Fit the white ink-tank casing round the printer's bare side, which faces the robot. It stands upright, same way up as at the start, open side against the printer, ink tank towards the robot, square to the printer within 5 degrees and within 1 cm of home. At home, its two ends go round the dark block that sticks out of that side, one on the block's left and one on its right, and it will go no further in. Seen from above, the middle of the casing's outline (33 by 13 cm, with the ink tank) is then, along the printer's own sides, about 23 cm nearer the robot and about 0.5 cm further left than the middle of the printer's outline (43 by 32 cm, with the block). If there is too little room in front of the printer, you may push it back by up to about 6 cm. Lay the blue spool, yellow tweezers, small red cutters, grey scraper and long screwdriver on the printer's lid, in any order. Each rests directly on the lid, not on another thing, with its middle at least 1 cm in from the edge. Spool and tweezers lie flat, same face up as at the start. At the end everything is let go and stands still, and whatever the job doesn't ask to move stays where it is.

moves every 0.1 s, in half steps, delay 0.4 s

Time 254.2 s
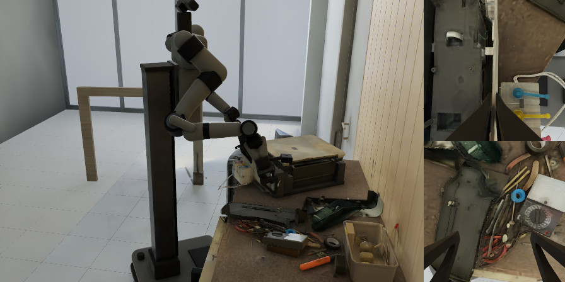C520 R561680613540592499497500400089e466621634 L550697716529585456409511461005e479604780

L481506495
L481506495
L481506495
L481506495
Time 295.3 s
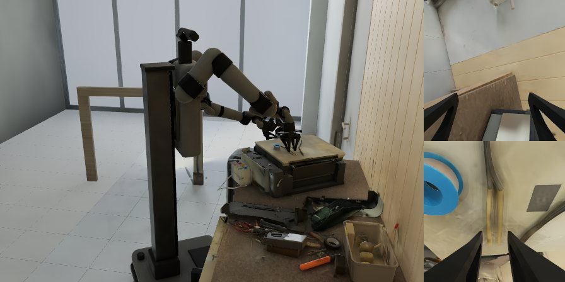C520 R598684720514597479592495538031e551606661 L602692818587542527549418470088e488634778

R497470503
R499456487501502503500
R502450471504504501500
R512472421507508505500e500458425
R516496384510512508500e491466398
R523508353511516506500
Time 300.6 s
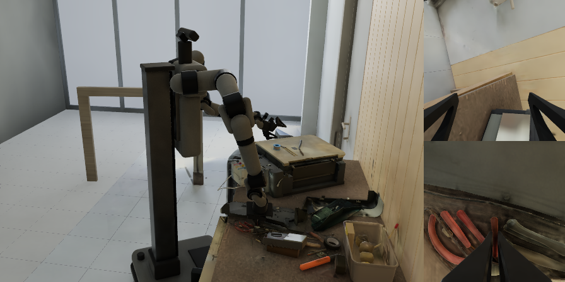C520 R546722615497594534600505495006e521593603 L602692818587542527549418470088e488634778

hold
R500488504
R502472507
R504440508497500507495
R513412494493502514495
R534390500490500520495
R545382504487500523495
R572390529493498514495
R594404546498496506495
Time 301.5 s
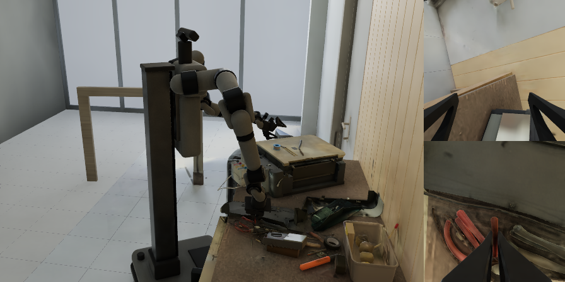C520 R544714619490593534599512496006e520586603 L602692818587542527549418470088e488634778

R603422568500496500495
R595436589502494501495
R578454612504494501495
R572464623502494501495
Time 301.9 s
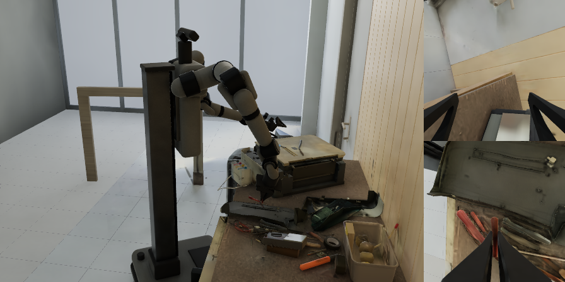C520 R556693623478593528597524496006e520573604 L602692818587542527549418470088e488634778

R565470629504492501495
R566472631504492500495
R565474629503494499495
R563474630502494501495e551578540
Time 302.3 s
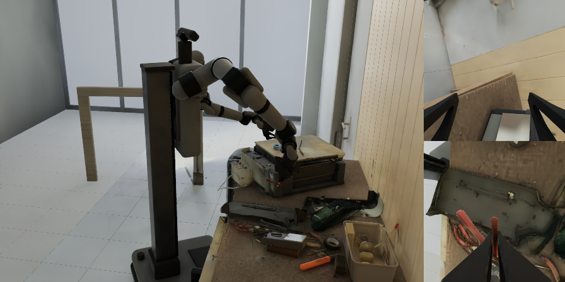C520 R573683642476593527597525499006e524575606 L602692818587542527549418470088e488634778

R556476632502494501495e551578553
R539482636504492501495
R506494643502492505495
R500488643501494503495
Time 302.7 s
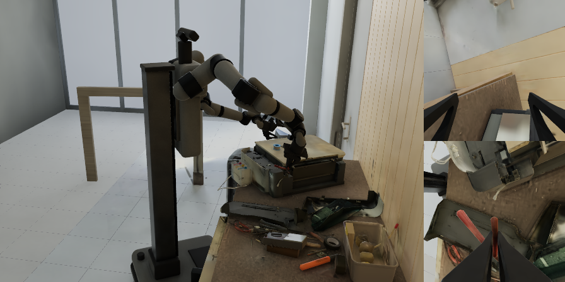C520 R586678668475593527597525504006e534587613 L602692818587542527549418470088e488634778

R487484643503492499495
R474488638503492499495
R474506604
R486518578502496501495
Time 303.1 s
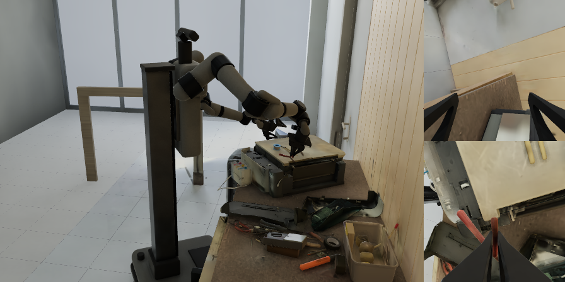C520 R591676695473593526596526507006e543599626 L602692818587542527549418470088e488634778

R496532539
R500540513
R499532502
R497526497
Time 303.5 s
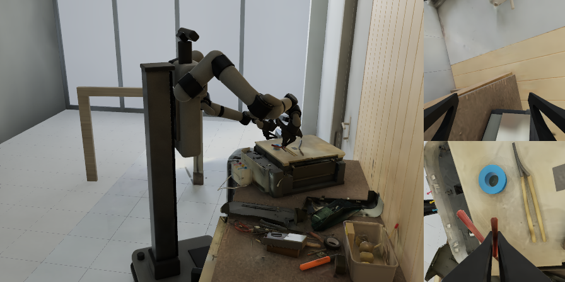C520 R586677719471592527596526513006e548605639 L602692818587542527549418470088e488634778

R500510500
R503504497
R503502497
hold
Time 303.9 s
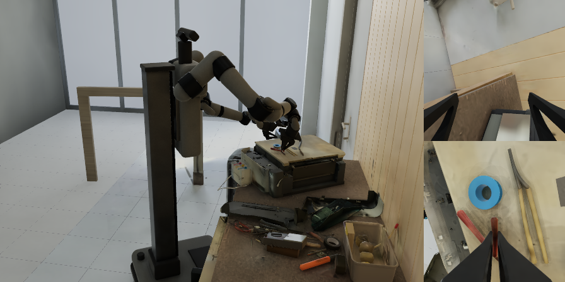C520 R586682720471592527596526512006e548608643 L602692818587542527549418470088e488634778

R501502496
hold
R501502498498500499514
R501502498498500499514
R501502498500500500511
hold
